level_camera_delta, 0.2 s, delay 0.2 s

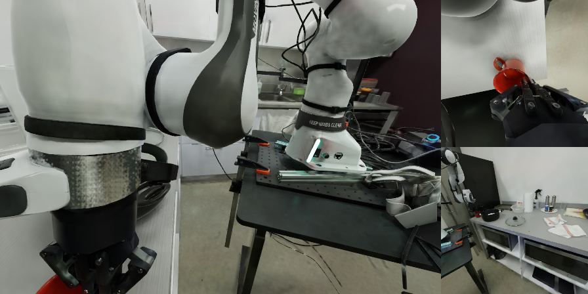R -128 289 110, -6 98 -20, 99 3 -11, 5. Camera 360, 3 45 89, 100 -7 0

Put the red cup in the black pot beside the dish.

R499468506500499500495
